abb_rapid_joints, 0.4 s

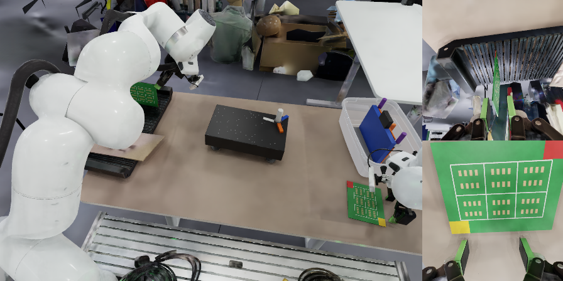R joints 9 -17 -17 -161 -14 145 -77, 362 -462 11, -1 -5 -100, 99 -12 0, 75. L joints -21 31 10 -79 31 102 74, 695 381 150, 3 57 -82, -100 6 1, 27. Camera -113 37 798, 64 11 -76, 17 -99 0
T_ROB_R: MoveAbsJ [9.2,-17.4,-17.4,-161.2,-14.2,144.6,-77.3], vmax, fine, tool0;
T_ROB_R: g_MoveTo 75.2;
T_ROB_L: MoveAbsJ [-21.4,31.3,9.9,-78.8,30.6,101.8,74.1], vmax, fine, tool0;
T_ROB_L: g_MoveTo 27.4;

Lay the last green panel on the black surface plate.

T_ROB_R: MoveAbsJ [9.5,-17.0,-17.7,-161.4,-14.2,145.3,-77.2], vmax, fine, tool0;
T_ROB_L: g_MoveTo 27.6;
